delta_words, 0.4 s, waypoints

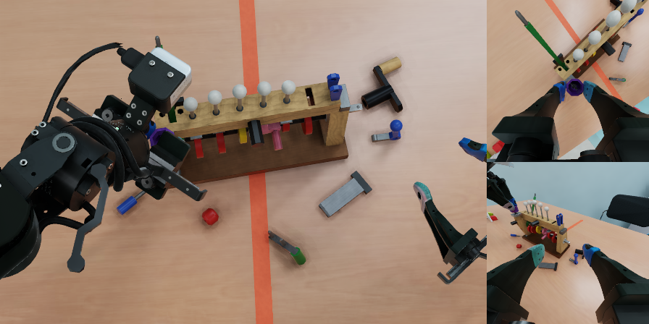R 207 762 228, -65 11 75, 75 -7 66, 59. L -84 767 262, 29 87 41, 82 -1 -57, 26. Camera 918, 0 95 30, 100 0 0

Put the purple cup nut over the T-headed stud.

R open 1 L right 1 down 5 near 1 tipaway 0 close 26
